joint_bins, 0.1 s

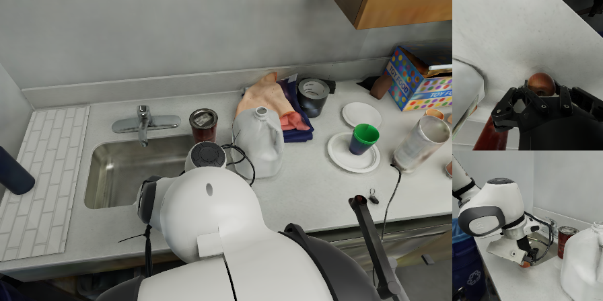R joints 9 -9 -16 -160 18 167 -41, 440 -55 32, 29 8 -95, -28 96 -1, 64. Camera 15 -5 824, 56 -19 -80, -33 -94 0

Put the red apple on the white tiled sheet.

130 126 136 131 127 124 136 69
